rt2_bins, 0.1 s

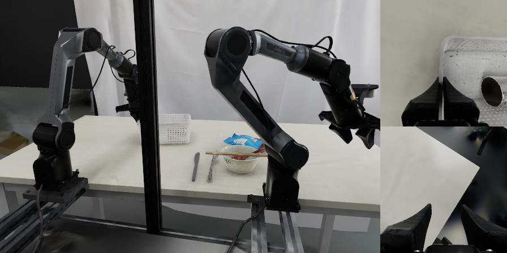R 94 -496 161, 25 -52 -82, -83 -55 10, 48. L 417 203 79, 27 -2 -96, 22 -97 8, 2. Camera -616 -167 413, 94 14 -31, 15 -99 0

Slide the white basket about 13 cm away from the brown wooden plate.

0 128 128 128 128 128 128 131 128 130 128 128 128 129 255
